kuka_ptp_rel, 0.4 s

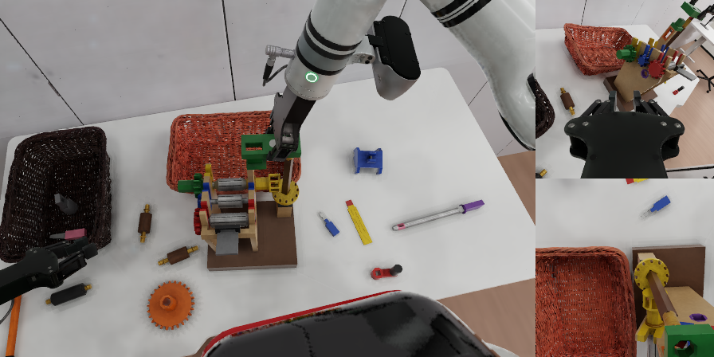R joints 86 87 -101 -57 -103 -106 -29, 396 -34 330, 5 26 -97, -98 18 0, 35. L joints 2 -75 87 68 -128 -80 63, 323 282 245, 44 -78 -44, -64 -62 46, 23. Camera 112 38 792, 44 -10 -89, -21 -98 0

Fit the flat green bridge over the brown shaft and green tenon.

R: PTP_REL {A1 -1.08, A2 0.72, A3 -0.51, A4 -0.12, A5 -0.63, A6 1.12, A7 -0.60}
R: GRIP(31.9)
L: GRIP(22.6)
